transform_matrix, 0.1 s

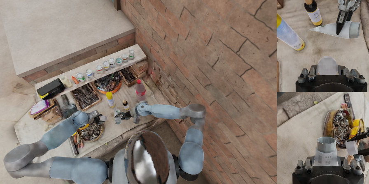R 373 174 135, 2 72 -70, 11 69 71, 57. L 371 292 151, 25 -30 -92, -92 -37 -12, 49. Camera 15 27 1350, 44 -3 -90, -5 -100 1
right matrix: -0.993 0.112 0.024 0.373 0.095 0.692 0.716 0.174 0.063 0.714 -0.698 0.135; gripper: 0.057
left matrix: 0.303 -0.921 0.245 0.371 -0.879 -0.370 -0.302 0.292 0.368 -0.124 -0.921 0.151; gripper: 0.049

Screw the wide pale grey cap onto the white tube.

right matrix: -0.886 0.458 0.067 0.380 0.369 0.610 0.701 0.191 0.280 0.646 -0.710 0.138; gripper: 0.017
left matrix: 0.318 -0.897 0.308 0.357 -0.826 -0.422 -0.374 0.284 0.466 -0.135 -0.875 0.173; gripper: 0.007
